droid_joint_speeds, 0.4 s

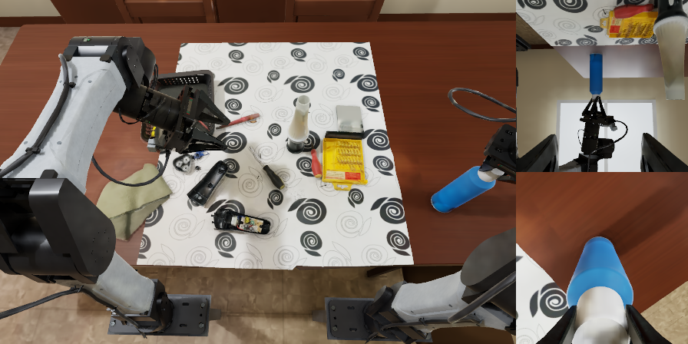R joints -37 95 90 -76 0 0, 263 -431 185, 13 -10 -99, -61 -79 0, 31. L joints 0 100 93 -87 57 -85, 306 91 241, -4 -84 -55, 100 -4 -1, 54. Camera 6 5 703, 43 3 -90, 2 -100 -2

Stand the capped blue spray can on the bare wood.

[0.00, -0.02, 0.00, 0.00, -0.02, -0.01, 1.00, 0.00, 0.00, 0.00, 0.00, 0.00, 0.00, 0.45]
